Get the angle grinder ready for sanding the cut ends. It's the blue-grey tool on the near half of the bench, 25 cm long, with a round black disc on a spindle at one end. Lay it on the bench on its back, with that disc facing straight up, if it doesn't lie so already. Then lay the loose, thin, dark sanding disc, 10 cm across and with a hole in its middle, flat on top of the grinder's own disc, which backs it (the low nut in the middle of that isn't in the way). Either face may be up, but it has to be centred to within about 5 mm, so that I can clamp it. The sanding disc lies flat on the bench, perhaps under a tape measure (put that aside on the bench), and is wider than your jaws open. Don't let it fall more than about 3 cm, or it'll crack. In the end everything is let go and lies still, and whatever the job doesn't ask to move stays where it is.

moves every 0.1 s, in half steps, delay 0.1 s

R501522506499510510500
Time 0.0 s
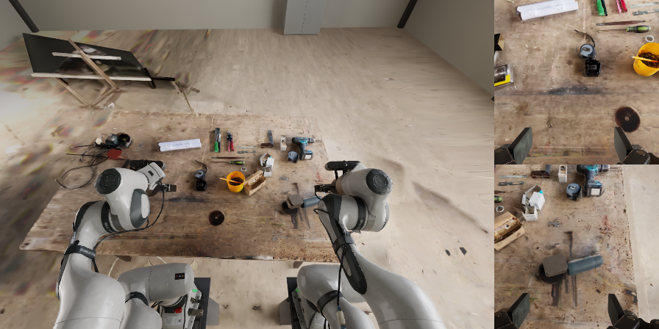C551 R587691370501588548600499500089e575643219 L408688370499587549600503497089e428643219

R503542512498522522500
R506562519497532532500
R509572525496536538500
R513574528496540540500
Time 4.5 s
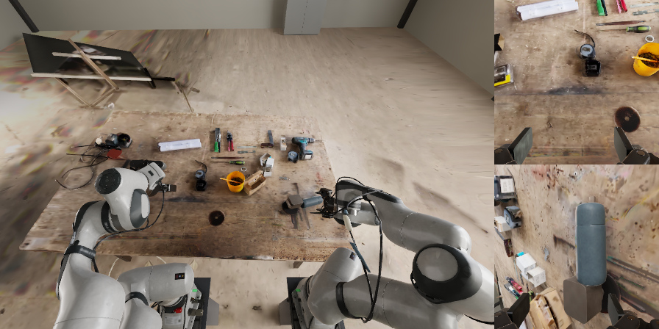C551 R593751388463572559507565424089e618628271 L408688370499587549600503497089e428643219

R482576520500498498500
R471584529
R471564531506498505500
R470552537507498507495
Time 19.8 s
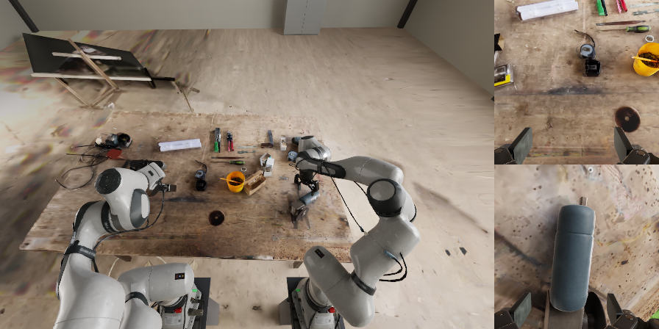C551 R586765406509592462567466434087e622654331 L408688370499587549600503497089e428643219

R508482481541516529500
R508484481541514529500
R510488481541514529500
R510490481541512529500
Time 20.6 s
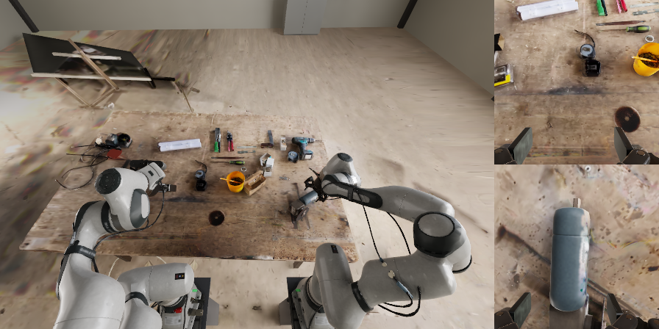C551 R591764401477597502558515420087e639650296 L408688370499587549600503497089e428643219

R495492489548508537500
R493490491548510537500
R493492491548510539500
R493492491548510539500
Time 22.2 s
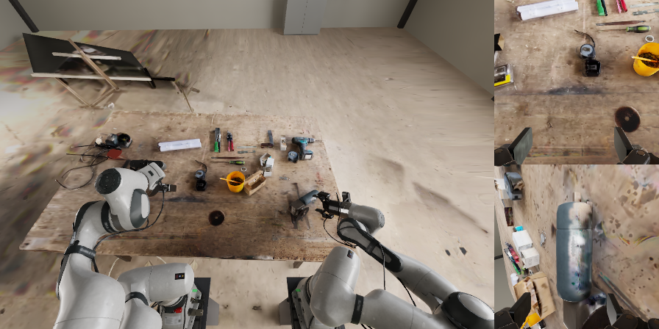C551 R594765394443561556523577440087e649687251 L408688370499587549600503497089e428643219

R499490510506500499500
R499490508
R501492506
R504496504
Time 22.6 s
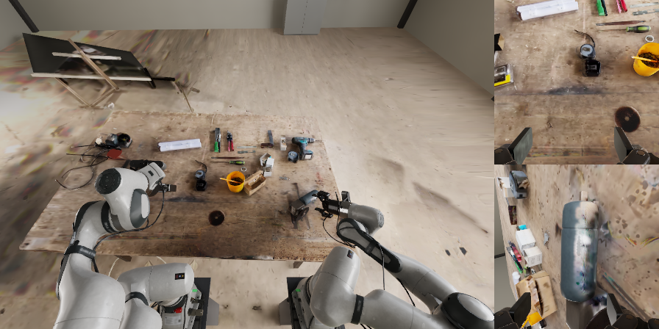C551 R593764395443560557524578442087e649689251 L408688370499587549600503497089e428643219

R504498502
R504500500
R504502500
R502504500
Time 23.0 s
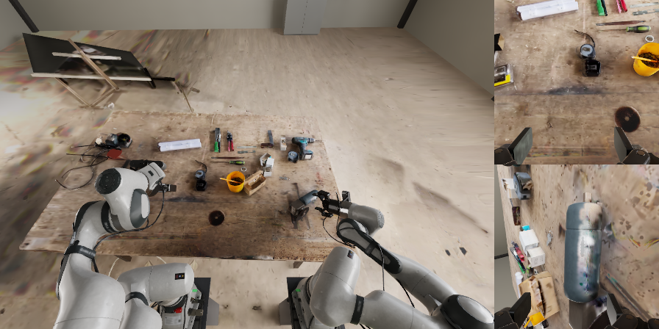C551 R593764395443559558523579443087e649690250 L408688370499587549600503497089e428643219

hold
hold
hold
hold
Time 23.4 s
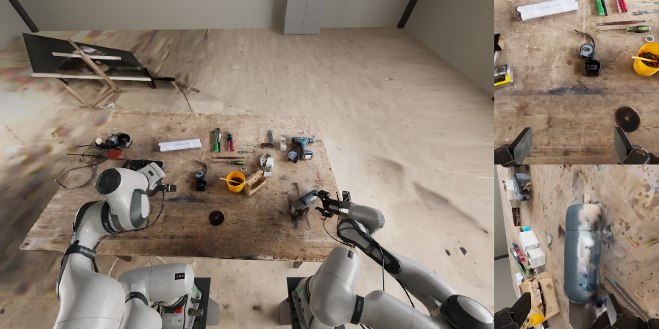C551 R594764395444559558523579443087e649690250 L408688370499587549600503497089e428643219

hold
hold
hold
R491520507
R482536514500502500500
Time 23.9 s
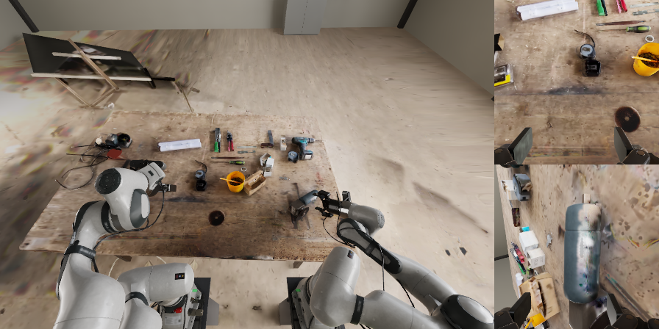C551 R594764395444559558523579443087e649690251 L408688370499587549600503497089e428643219

R474546521
R471548527502506500500
R479532524e519490564
R485526525502504500494
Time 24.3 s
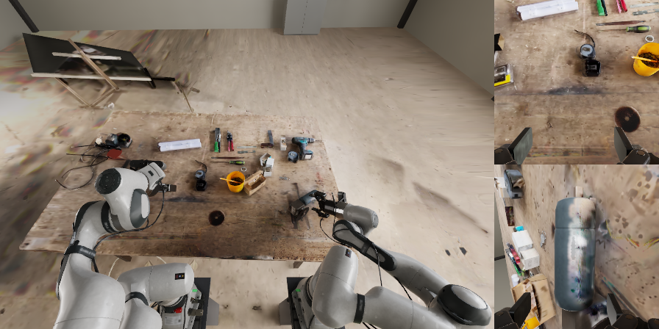C551 R589770398444559558522578442087e652691257 L408688370499587549600503497089e428643219

R492522521502504498494
R496520518502504498495
R501516512
R501514510
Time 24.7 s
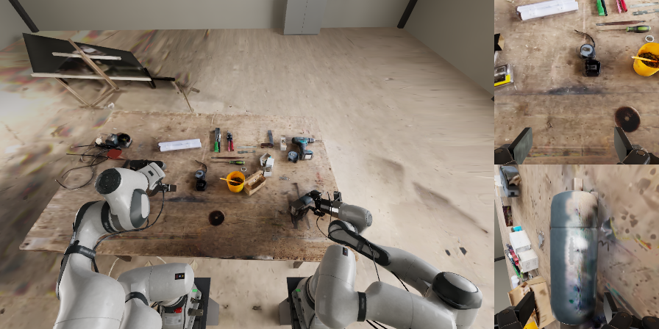C551 R586773401444559558522578442081e654692264 L408688370499587549600503497089e428643219

R503512508
R501512508
R501512510
R501512510
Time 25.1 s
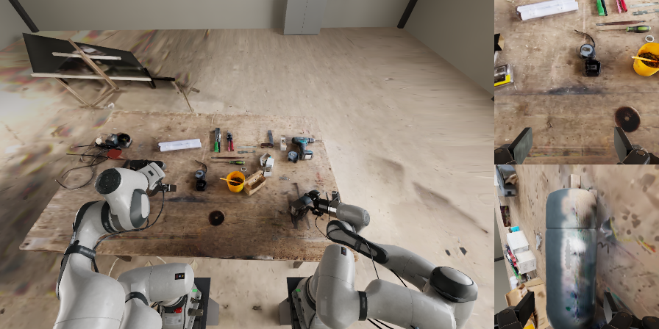C551 R585775402444559558522578442081e654693268 L408688370499587549600503497089e428643219

R503508508
R505506507500502496460
R508502503502504496460
R510500499502504496460
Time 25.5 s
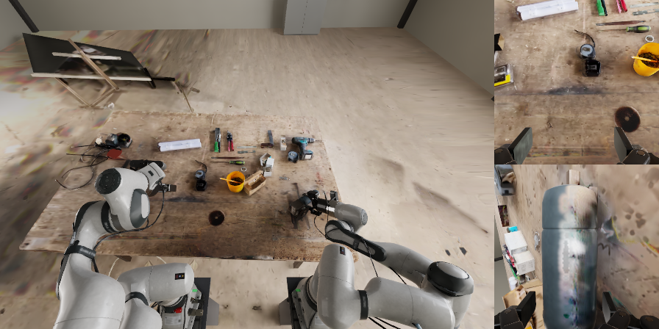C551 R584777404444559558522578442073e655693271 L408688370499587549600503497089e428643219

R512498497502504498460
R510494499502502498460
R510494499502502498460
R510494499502502498460
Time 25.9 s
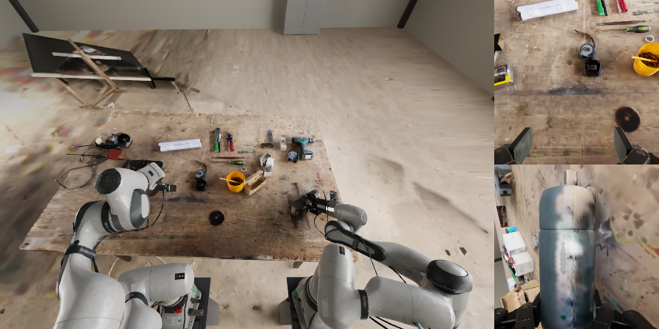C551 R584778404444559558522578441056e655692272 L408688370499587549600503497089e428643219

R510494499502502498460
R510494499
R510494499
R508494499
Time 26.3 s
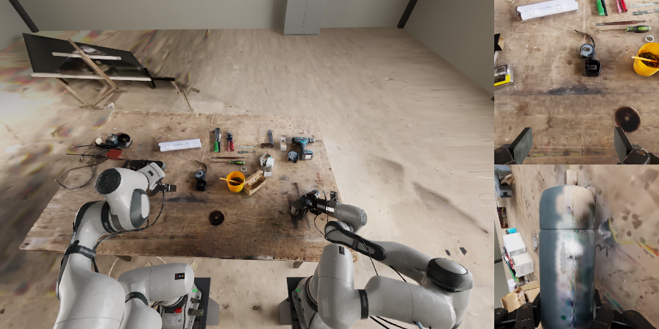C551 R584778404445559558522578441056e655691273 L408688370499587549600503497089e428643219

R506494501
R506494501
R504494500
R502494500
